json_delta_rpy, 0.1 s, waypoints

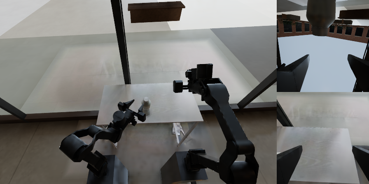R 353 -247 340, 76 1 -65, 2 -100 0, 86. L 327 30 210, 83 -56 -5, 56 83 -8, 67. Camera -95 23 845, 63 0 -78, -4 -100 -3

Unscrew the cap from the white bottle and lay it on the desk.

{"right": {"position": {"x": 0.0, "y": 0.0, "z": 0.1}}, "left": {"position": {"x": -1.3, "y": -5.6, "z": -1.7}, "rotation": {"roll": 0.5, "pitch": -1.3, "yaw": -0.7}, "grip": 0.78}}
